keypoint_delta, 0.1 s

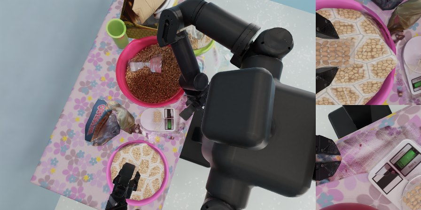R 193 947 142, -6 100 0, -71 -5 70, 10. L -136 845 -217, 6 98 21, 95 0 -32, 52. Camera 1027, 0 99 15, 100 0 0

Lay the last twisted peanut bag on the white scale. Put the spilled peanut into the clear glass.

R526472565516498541524499517 L500500500490500503510500497
